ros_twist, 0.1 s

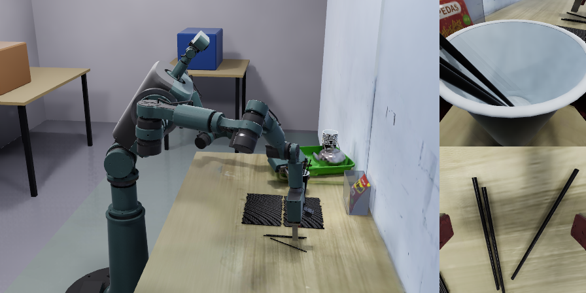R 684 -351 46, 7 -4 -100, -27 -96 2, 86. L 762 42 66, 32 -88 -34, -94 -34 -1, 67. Base. Camera 386 -1815 881, 3 94 -34, 100 -3 0

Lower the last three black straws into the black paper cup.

right_twist: {linear: {x: -0.059, y: 0.015, z: 0.004}, angular: {x: 0.12, y: 0.19, z: -0.07}}
right_gripper: {position: 0.086}
left_twist: {linear: {x: 0.000, y: 0.000, z: 0.000}, angular: {x: 0.00, y: 0.00, z: 0.00}}
left_gripper: {position: 0.066}
cmd_vel: {linear: {x: 0.000, y: 0.000}, angular: {z: 0.00}}
